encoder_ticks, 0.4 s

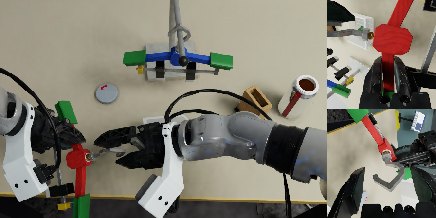R joints -86 -46 90 -2 4 -25 11, 257 83 157, 1 89 -45, 17 44 88, 61. L joints -72 68 -64 30 -13 -71 -72, 284 150 134, 6 -53 -84, -22 82 -53, 14. Camera 68 -2 670, 46 0 -89, 0 -100 0
1070,1520,3068,2022,2090,1760,2178,61,1231,2821,1325,2386,1903,1241,1231,14

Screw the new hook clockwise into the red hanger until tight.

1058,1517,3034,1983,1417,1765,1930,62,1231,2821,1325,2386,1902,1241,1231,0
